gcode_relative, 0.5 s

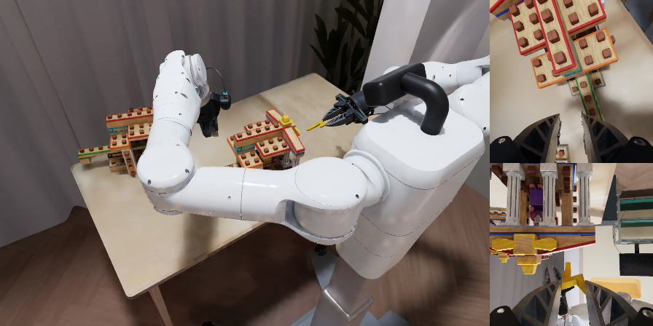R 345 -177 239, 21 93 -29, -97 22 0, 21. L 487 141 260, 7 -34 -94, -84 49 -24, 21. Camera -238 542 957, 57 -40 -71, -58 -82 0

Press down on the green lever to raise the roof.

T1 G91 G1 X0.4 Y-0.3 Z0.2 A0.0 B0.0 C0.0 S0.0
T2 G91 G1 X4.1 Y20.7 Z-45.7 A8.3 B1.7 C0.9 S20.7
